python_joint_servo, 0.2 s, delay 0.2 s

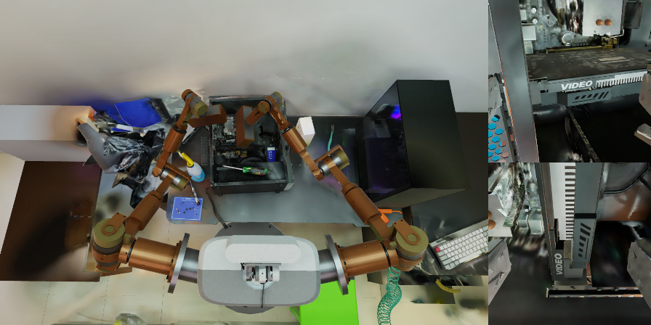R joints 160 -103 -104 -49 41 97 131, 508 89 187, -3 41 -91, -100 -7 1, 55. L joints 32 101 -79 -80 -31 120 -52, 540 176 220, 3 -25 -97, 7 -97 25, 64. Camera -2 42 1373, 31 0 -95, 1 -100 0
right.servo_j([2.801, -1.806, -1.814, -0.860, 0.717, 1.692, 2.292])
right.gripper.move(0.055)
left.servo_j([0.553, 1.759, -1.386, -1.392, -0.535, 2.089, -0.900])
left.gripper.move(0.064)

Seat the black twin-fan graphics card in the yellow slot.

finish()
